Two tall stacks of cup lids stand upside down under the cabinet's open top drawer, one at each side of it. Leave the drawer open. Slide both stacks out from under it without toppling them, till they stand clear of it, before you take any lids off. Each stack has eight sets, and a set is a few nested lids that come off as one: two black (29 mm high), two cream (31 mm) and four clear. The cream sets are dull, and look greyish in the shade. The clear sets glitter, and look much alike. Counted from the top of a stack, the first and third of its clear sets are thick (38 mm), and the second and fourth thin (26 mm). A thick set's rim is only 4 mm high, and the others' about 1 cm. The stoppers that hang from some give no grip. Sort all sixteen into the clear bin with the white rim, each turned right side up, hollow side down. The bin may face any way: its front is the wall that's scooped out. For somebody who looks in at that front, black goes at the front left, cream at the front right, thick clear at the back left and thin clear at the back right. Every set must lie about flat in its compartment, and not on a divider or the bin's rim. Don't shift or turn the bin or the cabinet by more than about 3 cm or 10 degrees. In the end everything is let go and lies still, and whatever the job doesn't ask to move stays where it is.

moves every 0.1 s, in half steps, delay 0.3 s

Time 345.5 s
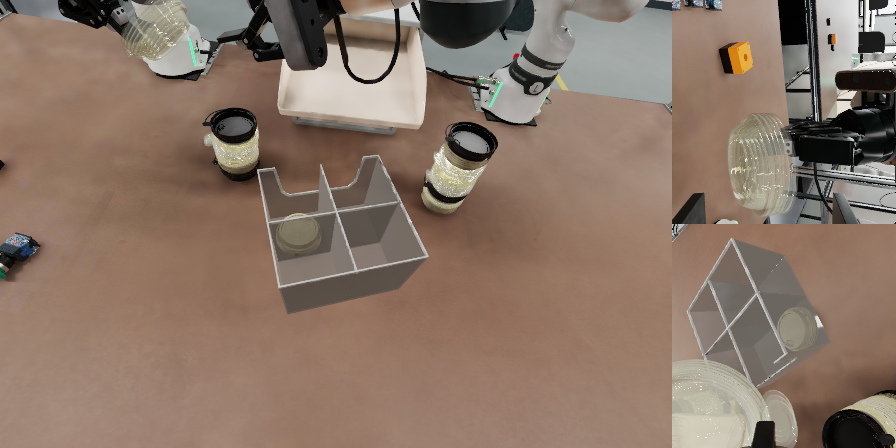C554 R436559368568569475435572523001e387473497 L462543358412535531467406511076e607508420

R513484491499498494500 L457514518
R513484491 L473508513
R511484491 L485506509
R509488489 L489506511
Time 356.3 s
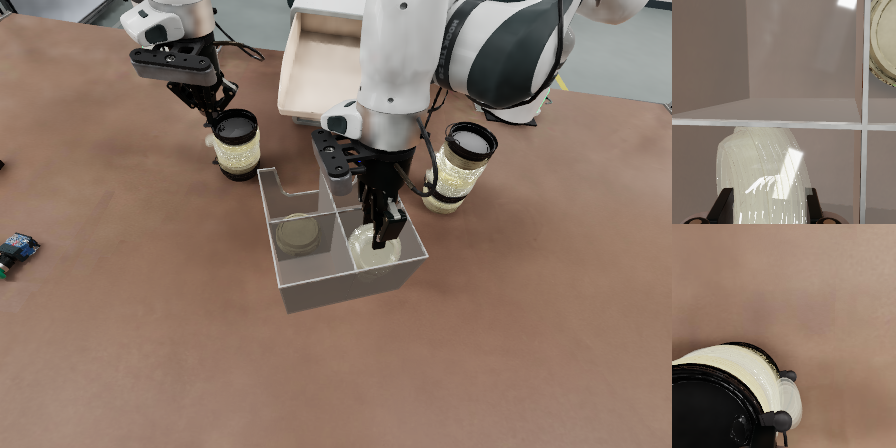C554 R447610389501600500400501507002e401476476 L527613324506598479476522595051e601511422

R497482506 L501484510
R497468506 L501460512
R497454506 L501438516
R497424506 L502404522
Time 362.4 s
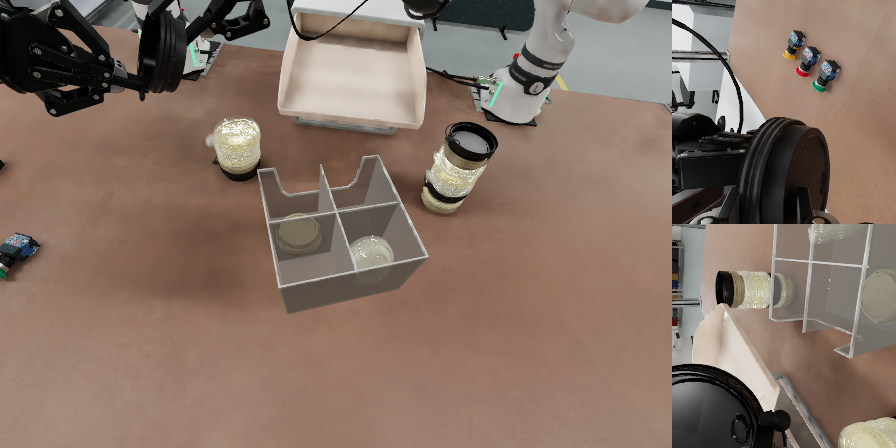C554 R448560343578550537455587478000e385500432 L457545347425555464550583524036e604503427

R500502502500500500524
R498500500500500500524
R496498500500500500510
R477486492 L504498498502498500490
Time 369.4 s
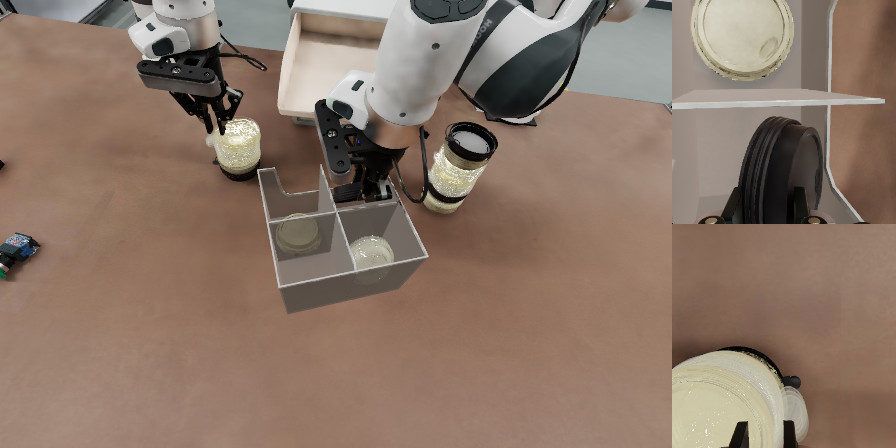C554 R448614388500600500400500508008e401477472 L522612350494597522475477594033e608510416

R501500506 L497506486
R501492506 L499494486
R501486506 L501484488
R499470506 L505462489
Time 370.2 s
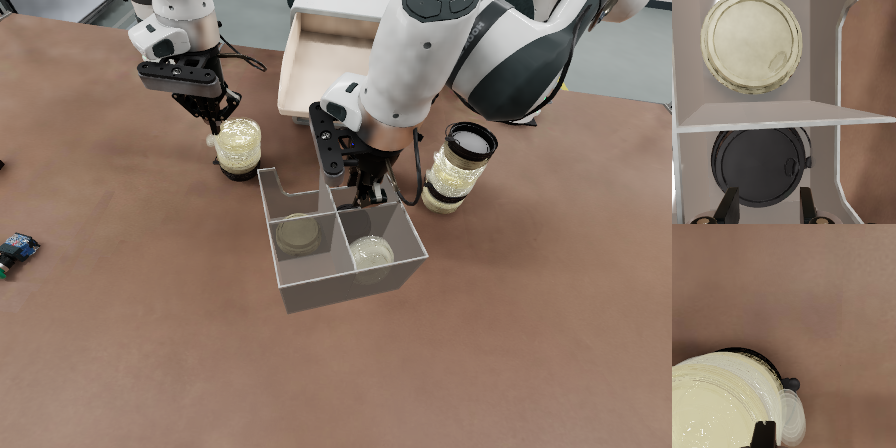C554 R448614388500600500400500506002e401476473 L520611347493598520476479595040e607512416

R502366498497506488498 L537408442483498492461
R499368484493512470498 L544444412471496489462
R493374472490516455498 L546474389462496485479
R484370455486520437498 L537492402465496487495
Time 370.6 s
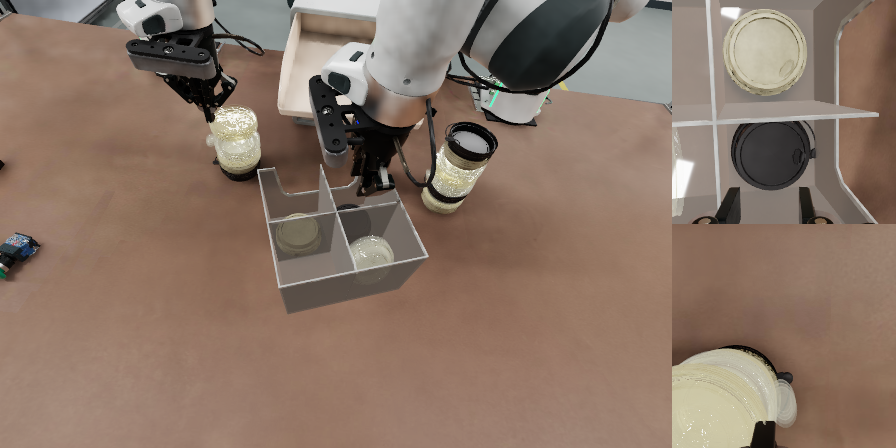C554 R447602387500600499400500507002e400475480 L521598341494599515476484596022e608511416

R475366446483524425498 L525502419471496491500
R472362438483524419498 L512504453481496494500
R476358436482526415498 L504504476490494497500
R485370445485522423498 L501502490496494498500
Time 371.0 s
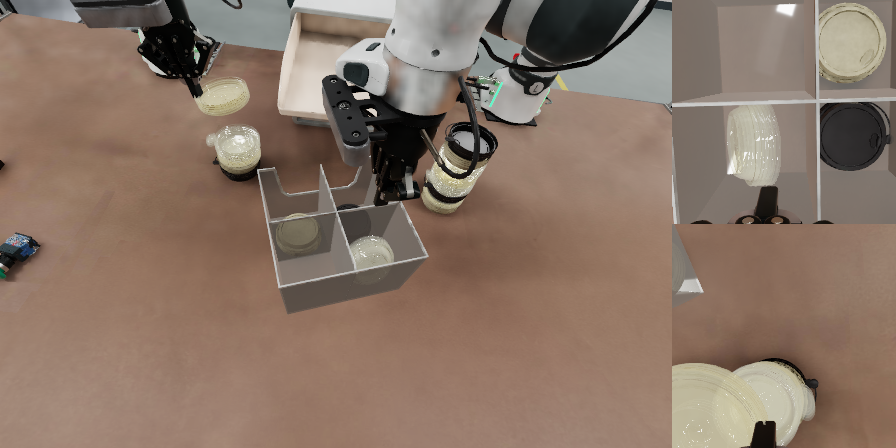C554 R445584379527596492405528515002e396474490 L527594325500600496477504597000e608511416

R496380454489516429498 L502498496
R507404469493510448498 L504496498
R518422476495504462498 L504498498
R525442486496502476498 L504498500
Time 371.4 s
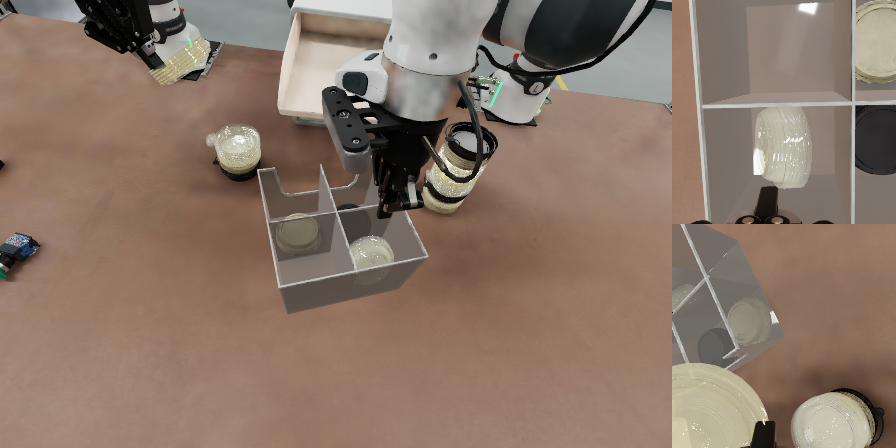C554 R438568369559578479425563522002e392473494 L527595323501600493477507597000e607511416

R529454491496500482498
R528462495497500486498
R524464496497498488498
R520464494497498488498
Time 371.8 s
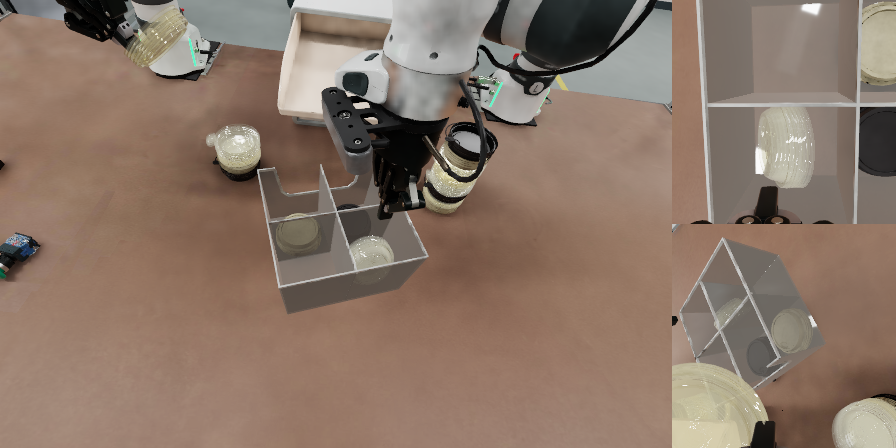C554 R437563367567571476433571523002e390473494 L528595322502600492475508596000e607512416

R520464494497500488498
R516468495497500490498
R510478497
R504488502
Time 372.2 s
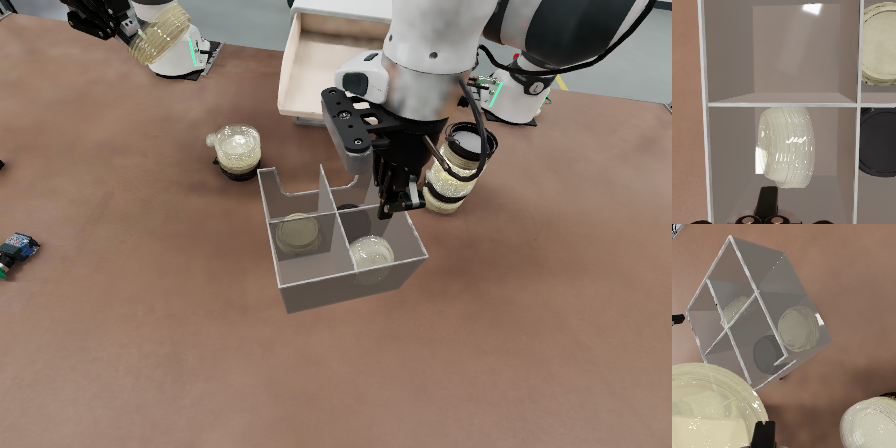C554 R439561367569569476435573523002e390473494 L527595322502600492474508596000e607512416

R500496504
R498500504
R498502504
R498502504
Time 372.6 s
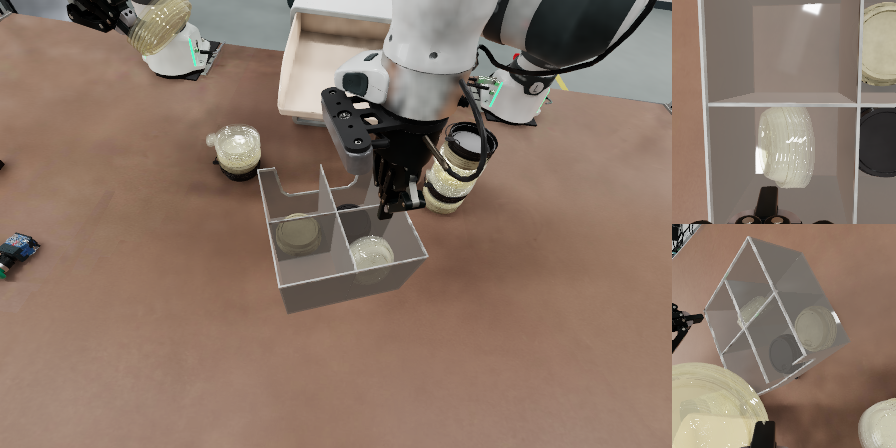C554 R441558366571566476437575522002e390473495 L527595322502600492474508596000e607512416

R498502504
R498502504
R498504504
R496504504
R498504502
R498502502
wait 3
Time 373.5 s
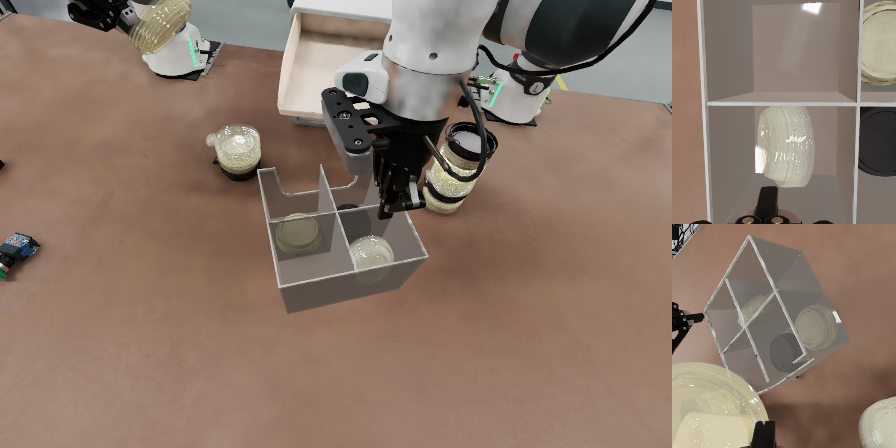C554 R441559367571566476437575522002e390473495 L528595322502600492474508596000e607512416

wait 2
L500506500
L500514502
L500538502502500500500
L498562504504500502500
L494584503
L490600499504500504500
L488596497505500506500
L486586495505500508500
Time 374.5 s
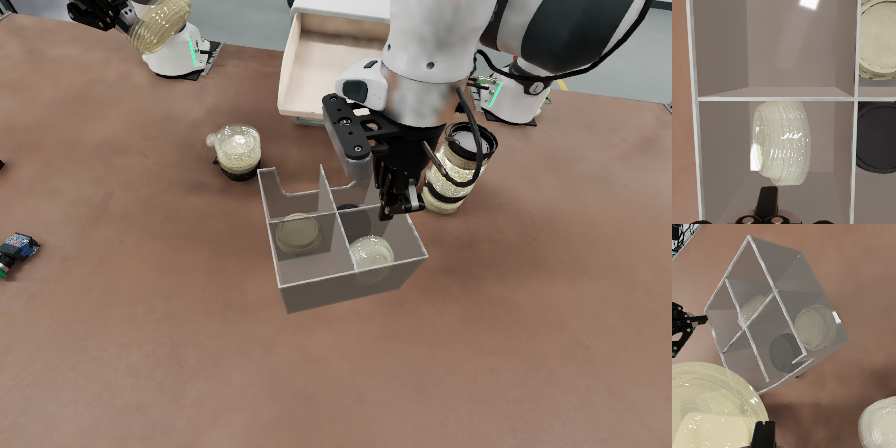C554 R441559367571566476437575522002e390473495 L529600324503600494475507596000e607513415

L484568497507500507500
L484554499509498509500
L482542502513498511500
L478534504517498514500
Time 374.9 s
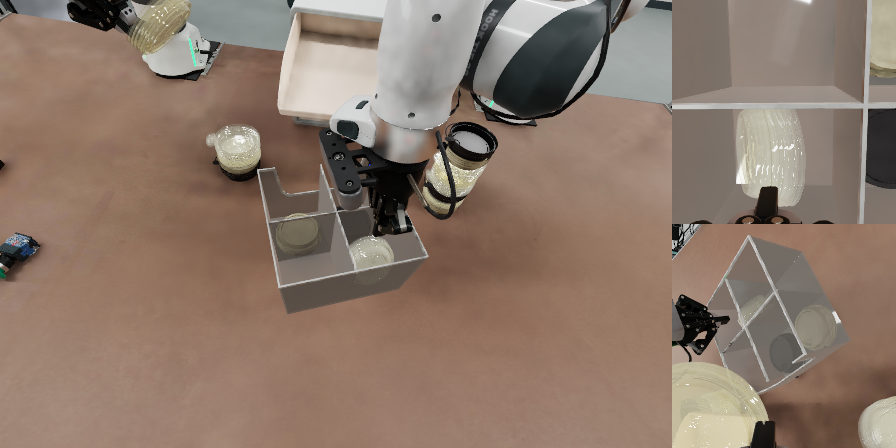C554 R441559367571566476437575522002e390473495 L529612324505600496475505597000e605516414

L475528508522498516500
L473524513526500518500
L475518508524500516500
L474516504519500514500
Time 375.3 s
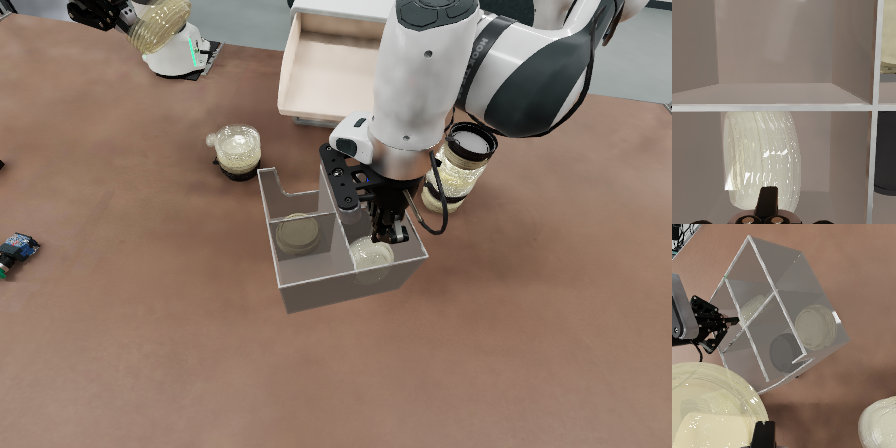C554 R441559367571566476437575522002e390473495 L529617326504600500474501597000e605519412

L474512500513500513500
L474512500511500513500
L474510502509500513500
L476510502509500513500
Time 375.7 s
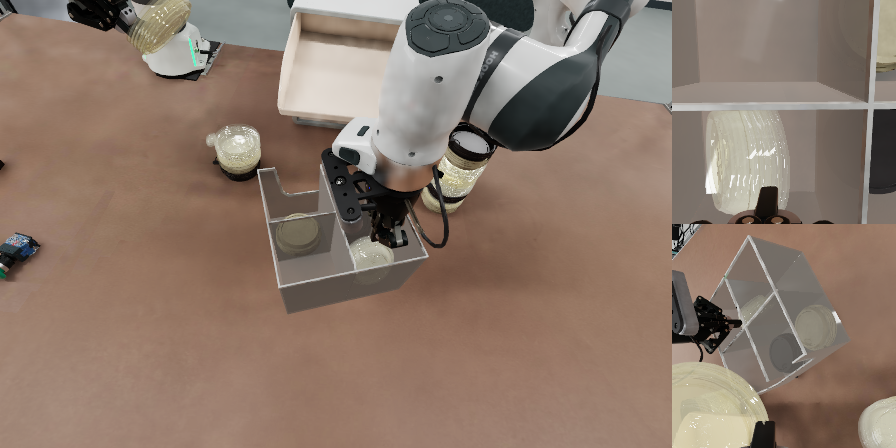C554 R441559367571566476437575522002e390473495 L529618327503600507474494596000e605522410

L484486497505500510500
L493462495
L499420494496500500500
L502384496494500499500
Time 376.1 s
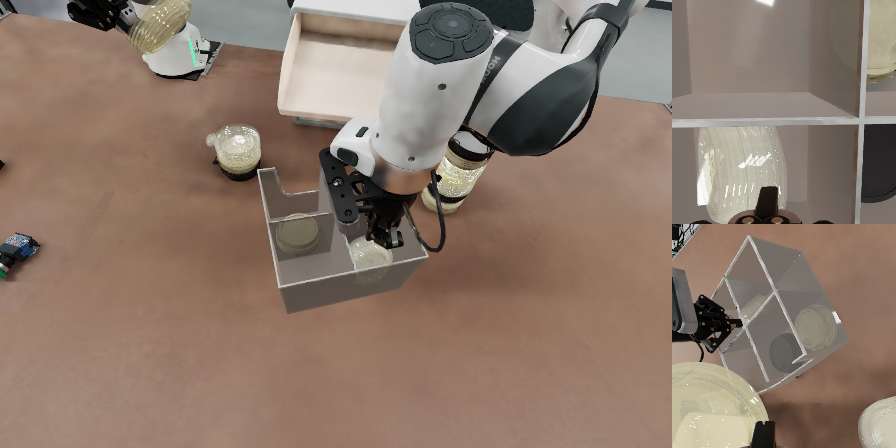C554 R441559367571566476437575522002e390473495 L526618327498600510474490596000e606523409

L506372499492502499500
L510374503492500497500
L513410507491500495500
L513446509493500495500
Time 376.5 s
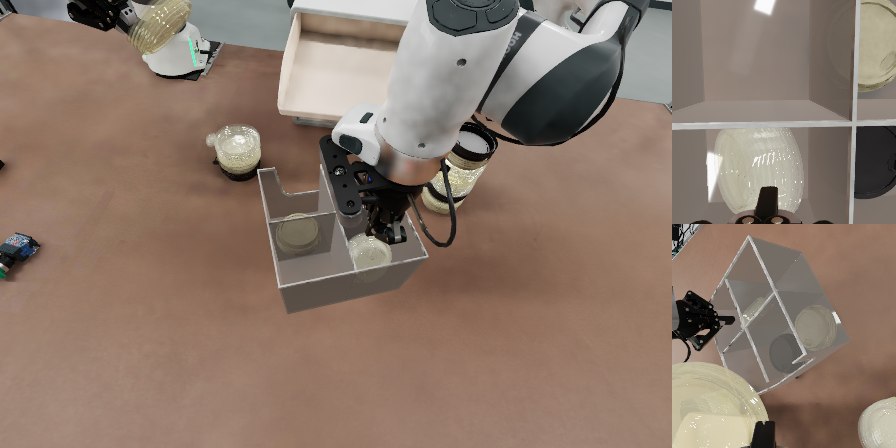C554 R441559367571566476437575522002e390473495 L525607325496600509474491596000e606522409

L511478507495500494500
L513494507495500492500
L513498507495500492500
L511498505495500492500
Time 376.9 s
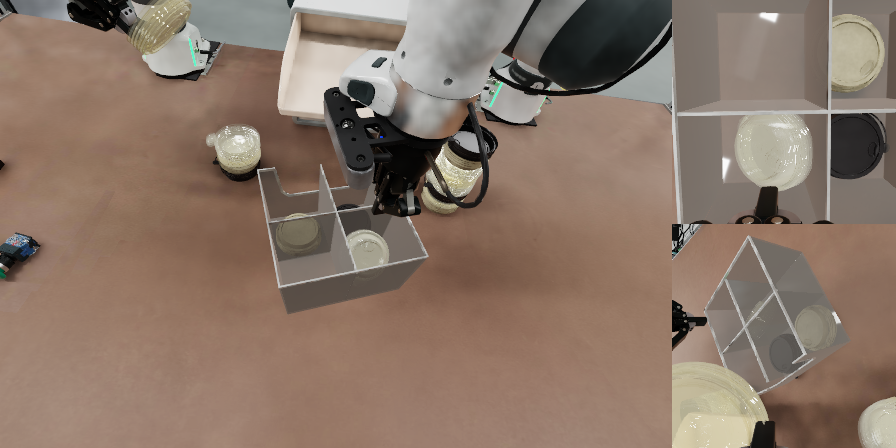C554 R441559367571566476437575522002e390473495 L525595325496600507475492596000e607518411

L511498505495500492500
L513498505495500492500
L512498503495500494500
L512496503495498494500
L512494501
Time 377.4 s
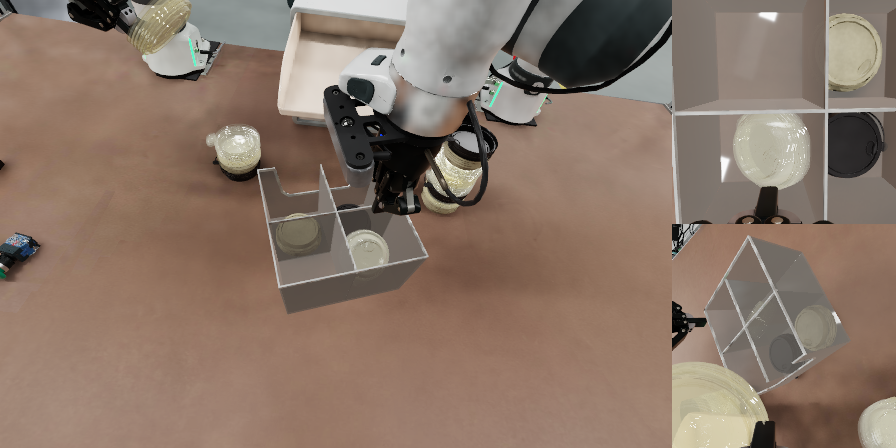C554 R441559367571566476437575522002e390473495 L525595326496600507475492597000e607518411

L508492501
L504494500
hold
hold
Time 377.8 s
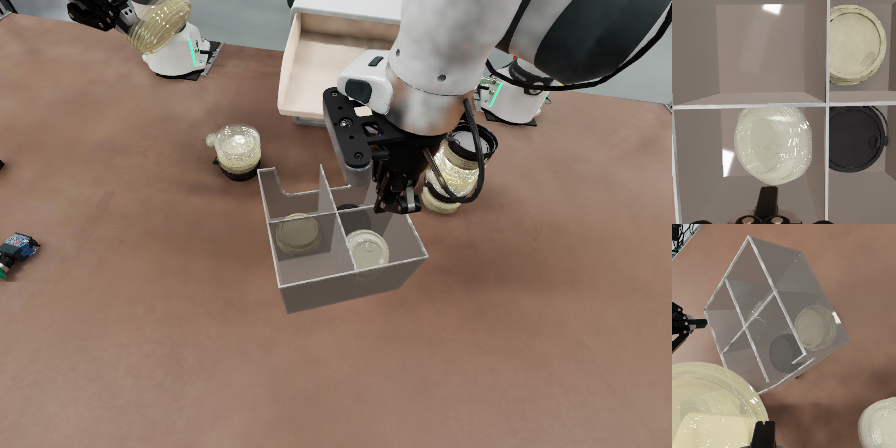C554 R441559367571566476437575522002e390473495 L527595326499600506475494597000e607517412

L498504498
L496504498
L498502498
hold
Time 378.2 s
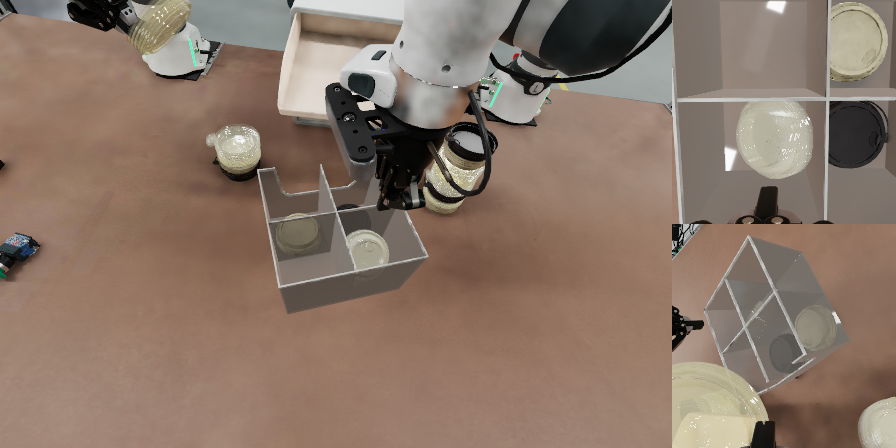C554 R441559367571566476437575522002e390473495 L527595326499600505474495596000e608515413

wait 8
L498500498502492500500
L498502500502482500500
L496504502504456498500
L496508504506436495500
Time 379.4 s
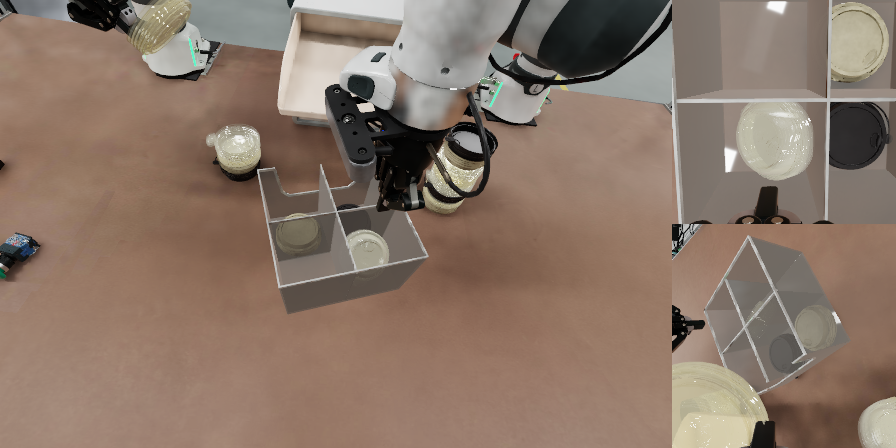C554 R441559367571566476437575522002e390473495 L527595326499600505473495596000e608515413

L495510507507412493500
L491514513509396493500
L485516515512386495500
L483520516512384497500
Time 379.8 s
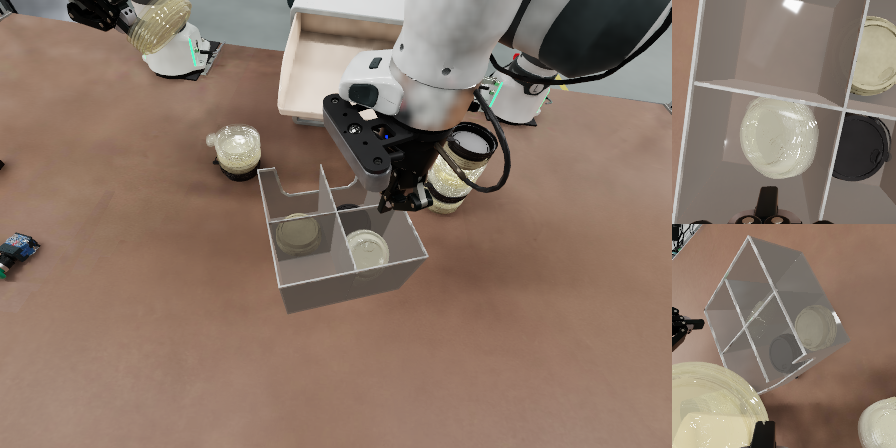C554 R441559367571566476437575522002e390473495 L528595326500600504447496584000e607516413

L483520514512382497500
L483520514512382497500
L483524516514392497500
L483528516514402497500
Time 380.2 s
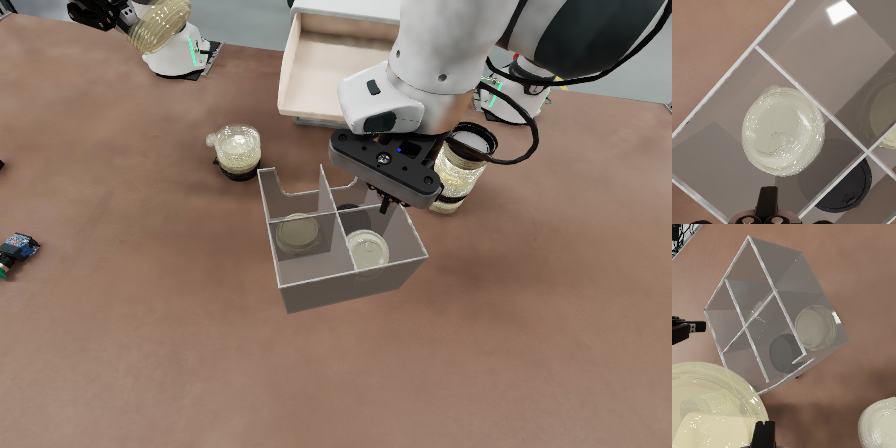C554 R441559367571566476437575522002e390473495 L528597327500600507408498538000e606517413

L484548518514428499500
L482568518514450501500
L480586518514472503500
L480596518513486505500
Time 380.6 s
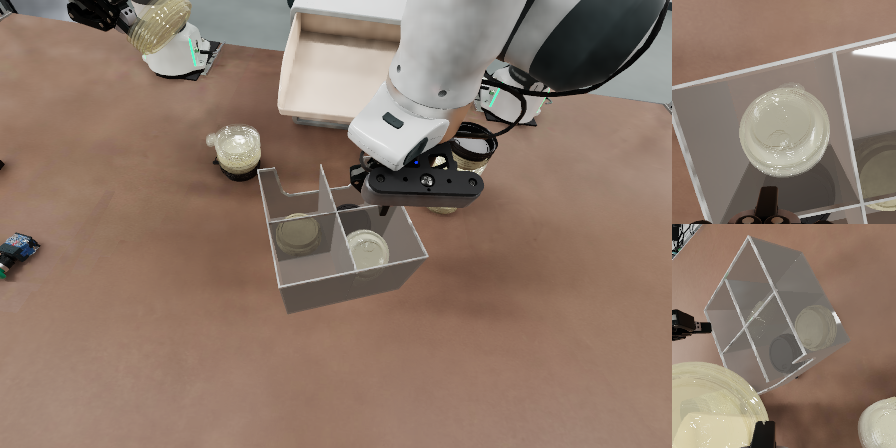C554 R441559367571566476437575522002e390473495 L528600328499600510401500486000e604518413

L479588514511492505500
L481576514509496507500
L483556512507496507500
L483542512507498507500
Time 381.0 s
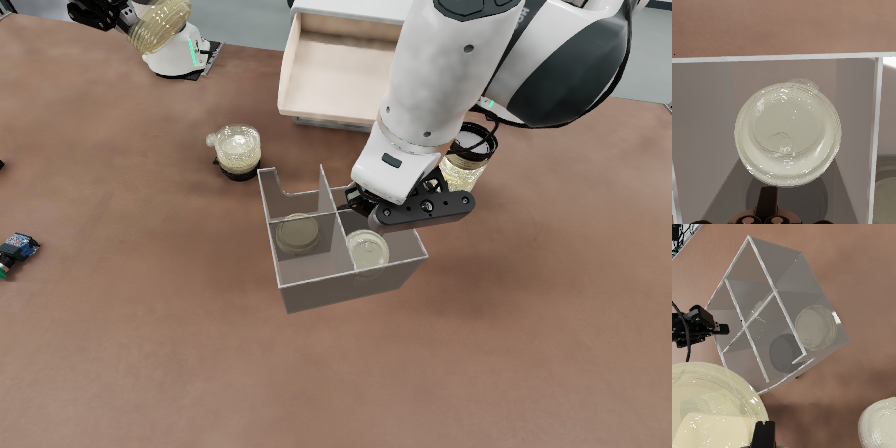C554 R441559367571566476437575522002e390473495 L527612330499599514403502476000e603522412

L485534511507498505500
L483532512507498505500
L483534512505498508500
L481536512505498508500
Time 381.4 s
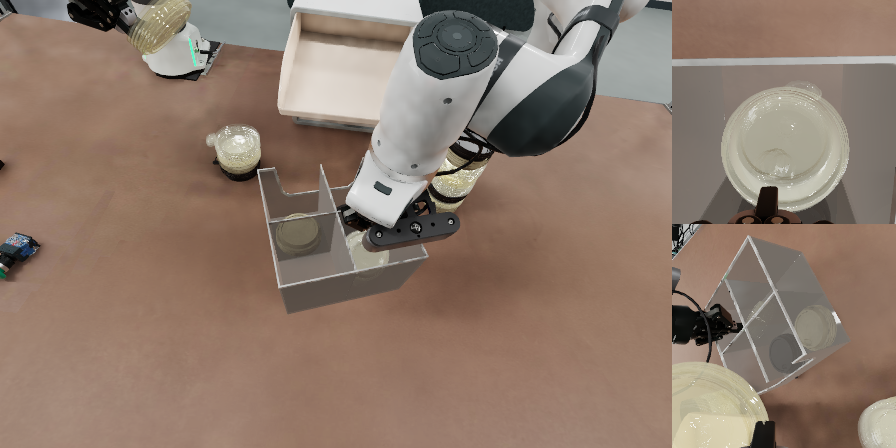C554 R441559367571566476437575522002e390473495 L527619330499599515403502475000e602525411

L481532512505498508500
L483526514507498505500
L483518514507498505500
L483514512507498505500
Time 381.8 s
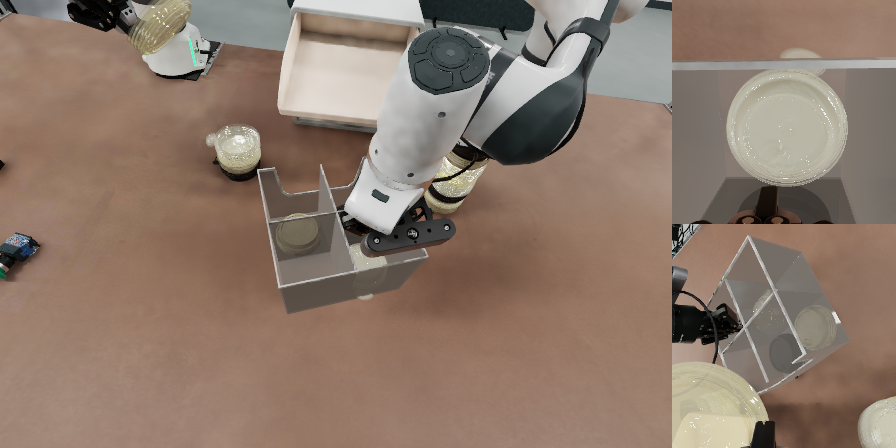C554 R441559367571566476437575522002e390473495 L527622330498599514403502475000e602526411

L483504510505498508500
L485498509505498508500
L486474505505498506500
L488450505505498506500
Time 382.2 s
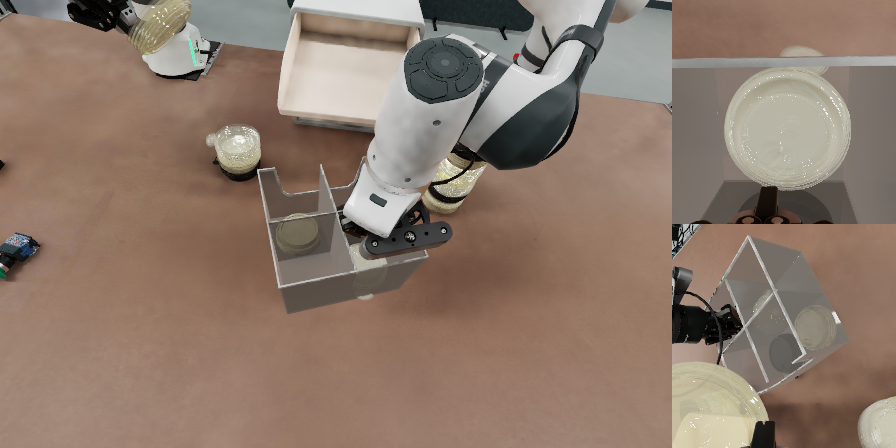C554 R441559367571566476437575522002e390473495 L527623331499599515403502475000e602527410

L492418499498498504500
L500394496494498501500
L509374493488498497500
L517364490481500492500
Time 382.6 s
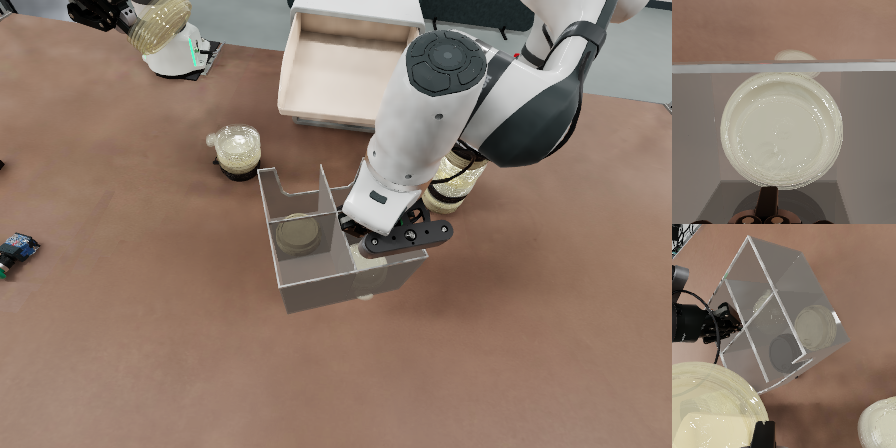C554 R441559367571566476437575522002e390473495 L525620329497599513403500475000e602525411

L520388496481500492500
L518416504485500491500
L519458512493500493500
L517488512499500494500
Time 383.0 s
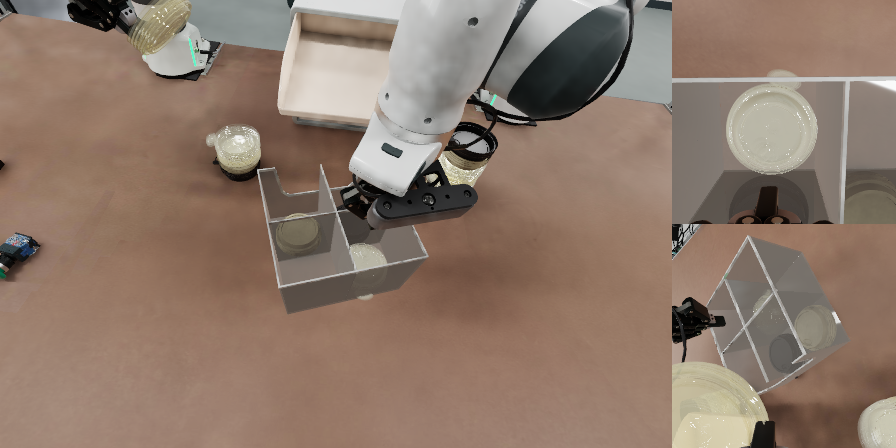C554 R441559367571566476437575522002e390473495 L525600325497600503403498474000e603519414

L517506512
L515510511
L513508509
L509504509
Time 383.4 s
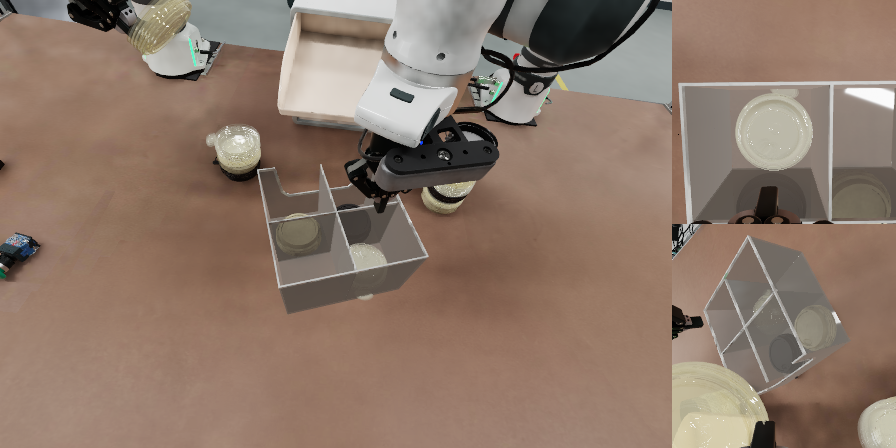C554 R441559367571566476437575522002e390473495 L525594325498600499403498474000e604514417

L509502507
L507498507
L505496506
L503496506
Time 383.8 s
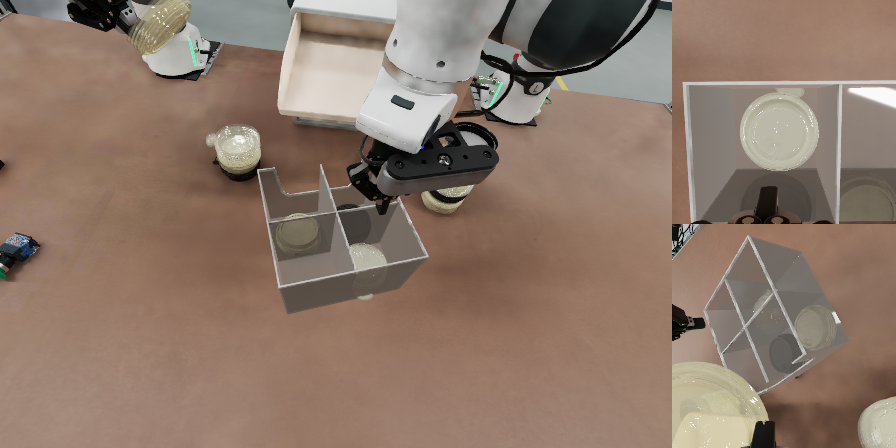C554 R441559367571566476437575522002e390473495 L526595326499600500403499474000e604514417

L502496504
hold
hold
hold
